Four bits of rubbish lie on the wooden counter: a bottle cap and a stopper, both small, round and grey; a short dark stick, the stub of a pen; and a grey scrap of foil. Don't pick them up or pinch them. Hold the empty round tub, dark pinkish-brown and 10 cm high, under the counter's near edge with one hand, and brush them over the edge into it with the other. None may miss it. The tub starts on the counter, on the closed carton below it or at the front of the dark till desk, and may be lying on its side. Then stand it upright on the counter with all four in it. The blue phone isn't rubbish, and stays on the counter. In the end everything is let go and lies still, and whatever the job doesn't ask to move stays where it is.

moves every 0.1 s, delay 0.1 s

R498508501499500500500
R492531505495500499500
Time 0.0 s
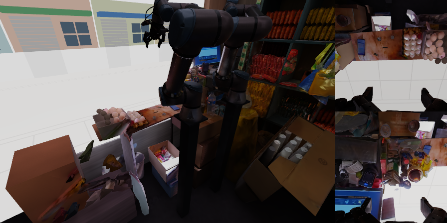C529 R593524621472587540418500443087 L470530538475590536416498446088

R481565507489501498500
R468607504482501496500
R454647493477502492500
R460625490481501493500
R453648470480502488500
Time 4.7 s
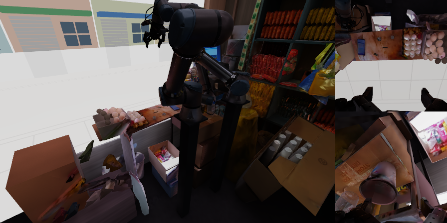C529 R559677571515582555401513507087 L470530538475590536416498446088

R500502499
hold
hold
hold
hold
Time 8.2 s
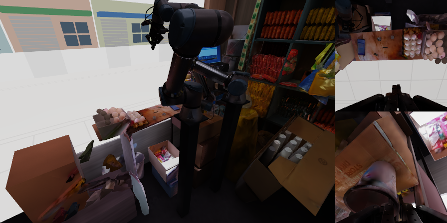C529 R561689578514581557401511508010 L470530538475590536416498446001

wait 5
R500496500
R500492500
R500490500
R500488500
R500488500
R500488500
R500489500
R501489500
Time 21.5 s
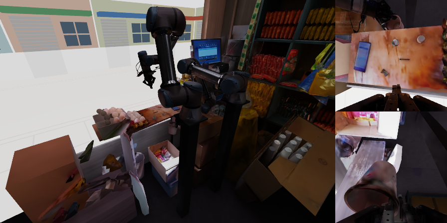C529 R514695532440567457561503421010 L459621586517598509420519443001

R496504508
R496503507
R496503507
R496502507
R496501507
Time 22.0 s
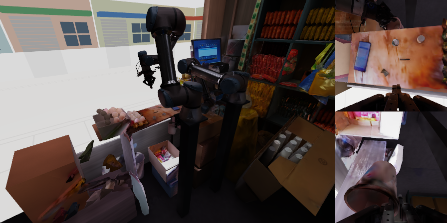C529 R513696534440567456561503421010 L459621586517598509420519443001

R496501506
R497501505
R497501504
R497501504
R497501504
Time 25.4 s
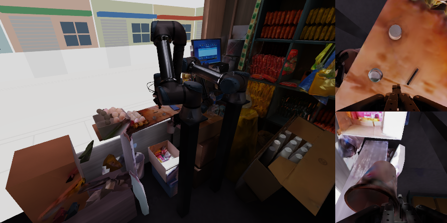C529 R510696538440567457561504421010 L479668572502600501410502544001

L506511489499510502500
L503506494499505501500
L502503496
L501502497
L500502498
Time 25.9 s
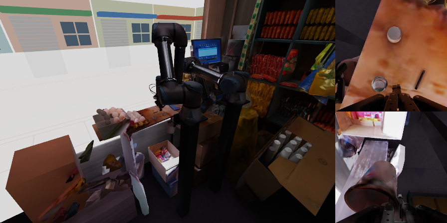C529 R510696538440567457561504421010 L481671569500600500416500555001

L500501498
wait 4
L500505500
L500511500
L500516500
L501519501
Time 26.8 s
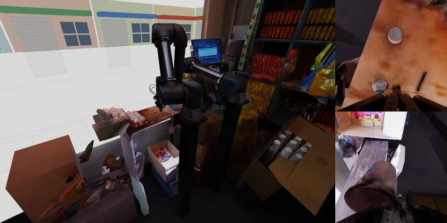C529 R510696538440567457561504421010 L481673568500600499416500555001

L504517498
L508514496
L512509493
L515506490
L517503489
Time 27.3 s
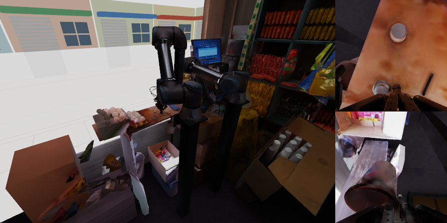C529 R510696538440567457561504421010 L482677567500600500416500555001

L518501488500499500500
L518501488
L519500488
L519500489501498500500
L519499489
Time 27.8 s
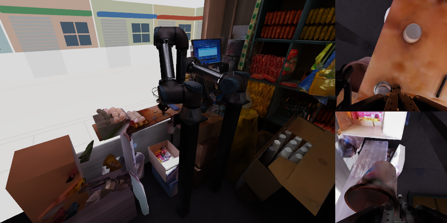C529 R510696538440567457561504421010 L488678564500600499416500554001

L519499489
L519499489
L519500489
L519500489
L518500489
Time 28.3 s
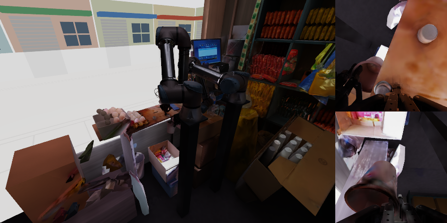C529 R510696538440567457561504421010 L493678560500600500415500553001

L518500489
L514500491
L514500492
L512500493
L512500493
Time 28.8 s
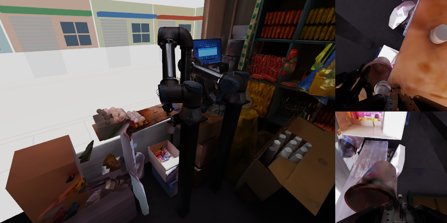C529 R510696538440567457561504421010 L498678557500600500415500553001

L509500495
L507496496
L504492498
L502488499
L501483501
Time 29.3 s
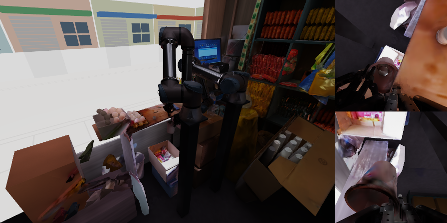C529 R510696538440567457561504421010 L501677555500600500415500553001

L501481501
L501479501
L501484501
L501488501
L500493501
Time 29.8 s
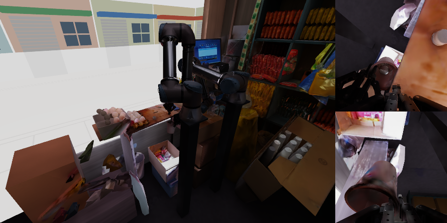C529 R510696538440567457561504421010 L501673555500600500415500553001

L500496501
L500497501
L500498501
hold
hold
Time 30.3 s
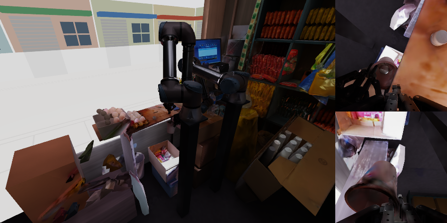C529 R510696538440567457561504421010 L501671555500600500415500553001

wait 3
L490501499500495500500
L466502496500482500500
L432502489500465500500
L399503478499447500500
L378503464499436500500
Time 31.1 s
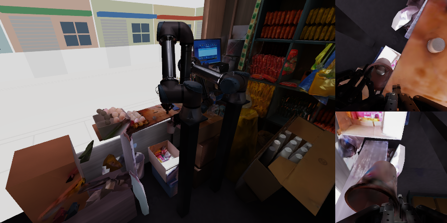C529 R510696538440567457561504421010 L494671555500600501409500542001

L400503467499448500500
L404502461500450500500
L425502465500461500500
L447502473500472500500
L467501482500482500500
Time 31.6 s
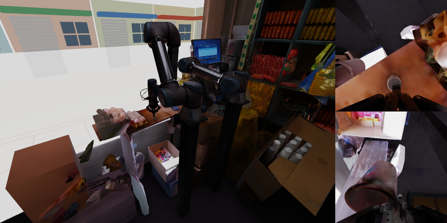C529 R510696538440567457561504421010 L464671545500600500401500489001

L482501489500490500500
L492501495500495500500
L496501497
L499502499
hold
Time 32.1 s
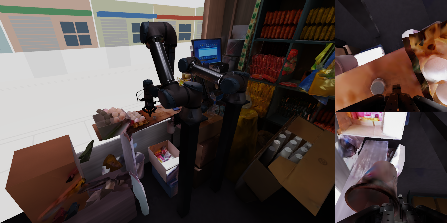C529 R510696538440567457561504421010 L457671542500600500403500477001

hold
hold
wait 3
L500505500
L500511500
L501516500
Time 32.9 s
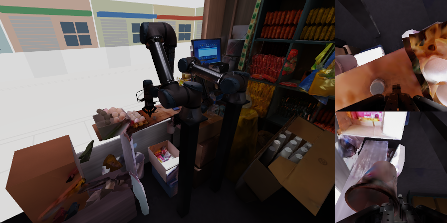C529 R510696538440567457561504421010 L457672542500600500403500476001

L502519500
L507516501500498500500
L512512502500497500500
L517508501500490500500
L521504500500485500500
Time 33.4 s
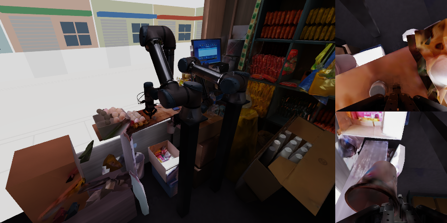C529 R510696538440567457561504421010 L459677542500600500403500475001

L523502501500482499500
L523501501500481499500
L518501501500485499500
L517501502499488500500
L515500503499490500500
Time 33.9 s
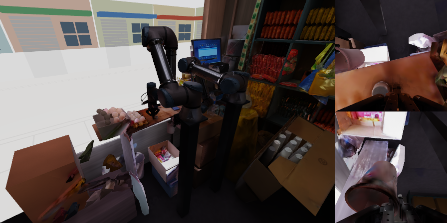C529 R510696538440567457561504421010 L465678543500600500408500460001

L514500504499492500500
L513500504500494500500
L513500505500496500500
L512500505500497500500
L511500504
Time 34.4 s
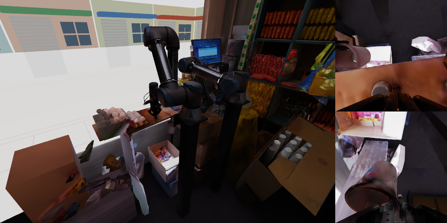C529 R510696538440567457561504421010 L469678544500600500412500453001

L510500504
L509500504
L508500504
L508500503
L507500503
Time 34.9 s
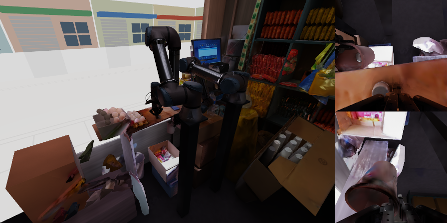C529 R510696538440567457561504421010 L472678546500600500412500452001

L506500503
L505500502
L505500502500501500500
L504500501
L504500501
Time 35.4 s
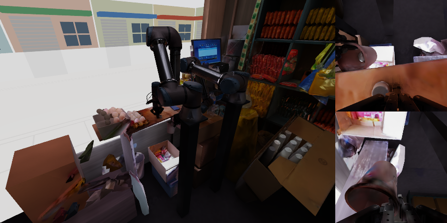C529 R510696538440567457561504421010 L474678547500600500412500452001

L504500501500502500500
L504500501
L504500502
L504500502
L503500502
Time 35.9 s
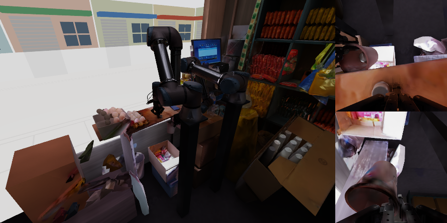C529 R510696538440567457561504421010 L475678547500600500412500453001

L503500501500501500500
L503500501
L503500501500502500500
L503500501
L502500501
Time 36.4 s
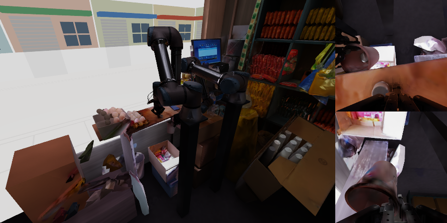C529 R510696538440567457561504421010 L476678548500600500411500454001

hold
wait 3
L505500502500506500500
L509500506500511500500
L513500509500517500500
L515500511500520500500
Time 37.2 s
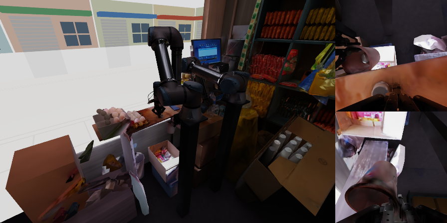C529 R510696538440567457561504421010 L477678549500600500409500459001

L517500512500522500500
L518500512500523500500
L519500512500524500500
L519500511500525500500
L520500510500525500500
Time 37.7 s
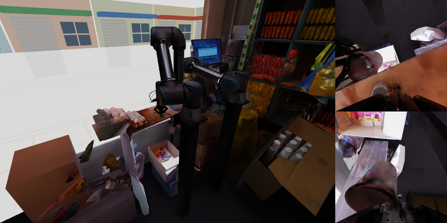C529 R510696538440567457561504421010 L482678552500600500402500481001

L520500509500525500500
L521500508500525500500
L521500506500525500500
L522500505500525500500
L522500504500525500500
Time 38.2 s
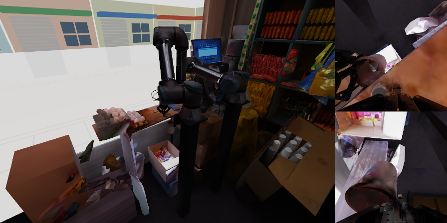C529 R510696538440567457561504421010 L489678555500600500400500507001

L517500503500519500500
L516500500500514501500
L515500499500509501500
L513500498500505501500
L513500497
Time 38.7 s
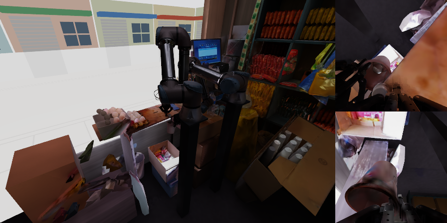C529 R510696538440567457561504421010 L494678556500600500403500525001

L513500496
L513500496
L510500497
L507496498
L503492499
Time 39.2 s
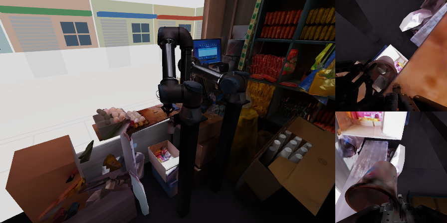C529 R510696538440567457561504421010 L498678555500600500404500527001

L501487499
L500483500
L500481500
L500479500
L500484501
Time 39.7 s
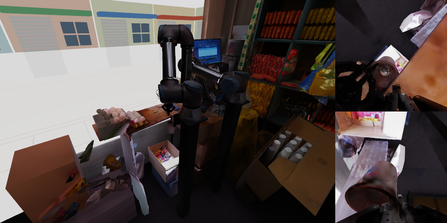C529 R510696538440567457561504421010 L499674554500600500404500527001

L500488501
L500493501
L499496501
L499498500
hold
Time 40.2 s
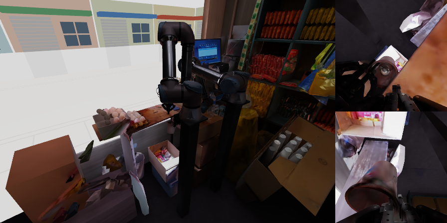C529 R510696538440567457561504421010 L499671554500600500404500527001

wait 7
L499500502500501500500
L493501508500504500500
L485503516500509499500
L475504525500514499500
L464506533500519500500
L453506539499524500500
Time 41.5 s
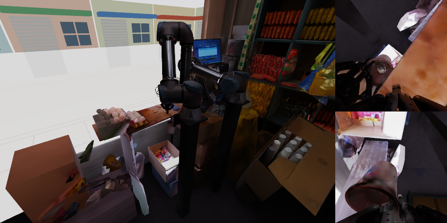C529 R510696538440567457561504421010 L495671558500600500406500533001

L444505542499527500500
L436504543499529500500
L432502541499529500500
L431500537500528500500
L435499531500526500500
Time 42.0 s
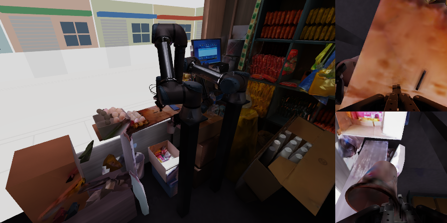C529 R510696538440567457561504421010 L479672570500600500418500557001

L443498524500522500500
L457498517500516500500
L471499510499511500500
L484500505499506500500
L492501502499503500500
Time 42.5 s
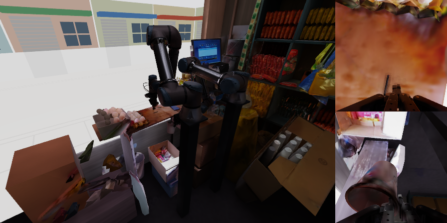C529 R510696538440567457561504421010 L463672577500600500431500573001

L496501501
hold
hold
hold
hold
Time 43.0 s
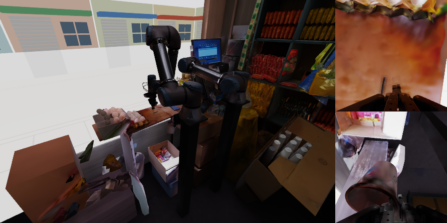C529 R510696538440567457561504421010 L462672578500600500433500574001

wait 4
L500504500
L500509500
L500513500
L499515500
L499513500
L500512499
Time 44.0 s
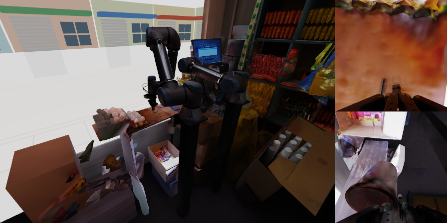C529 R510696538440567457561504421010 L462675578500600499433500574001

L502511497
L502509497
L504507495
L505505494
L506503494
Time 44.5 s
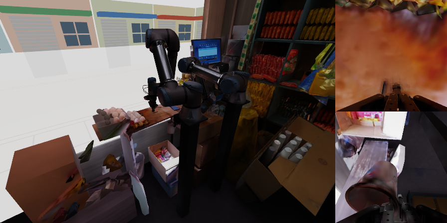C529 R510696538440567457561504421010 L462678577500600500433500574001

L506502494
L506501494
L506500495
L506500495
L505499496501499500500
